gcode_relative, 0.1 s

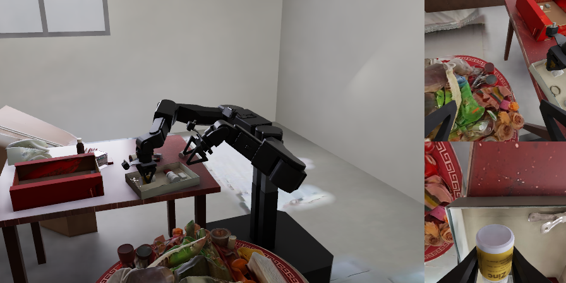R 631 52 75, 0 -1 -100, 17 -99 1, 35. L 511 291 256, 78 -14 -61, -17 -98 0, 99. Base. Camera 899 1558 803, -34 -88 -34, -93 36 0

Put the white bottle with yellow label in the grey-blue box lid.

T1 G91 G1 X1.1 Y1.0 Z-4.4 A0.1 B-0.1 C-0.1 S0.0
